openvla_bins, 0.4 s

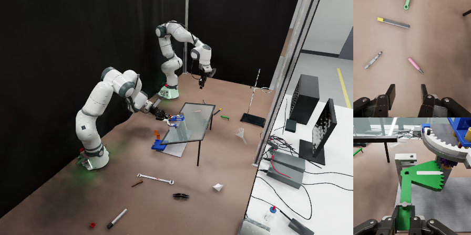R -78 17 1692, 82 57 6, -35 57 -74, 19. L 226 -275 1779, -3 78 62, -45 55 -70, 44. Camera 1122, 0 -80 -60

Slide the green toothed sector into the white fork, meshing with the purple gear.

131 129 127 128 128 128 0 128 128 128 128 128 128 127
